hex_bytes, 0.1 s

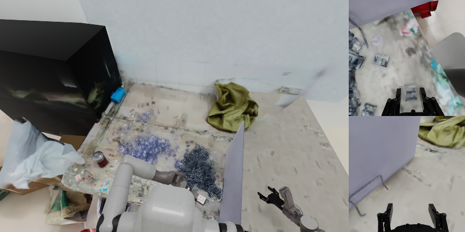R 557 1083 277, -33 56 76, 91 -3 42, 70. L 144 1266 249, 41 87 -28, -57 0 -82, 35. Camera 1290, 1 78 62, 100 -1 0

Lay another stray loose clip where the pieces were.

8008008008008008000007F88088217F98067FB9A5
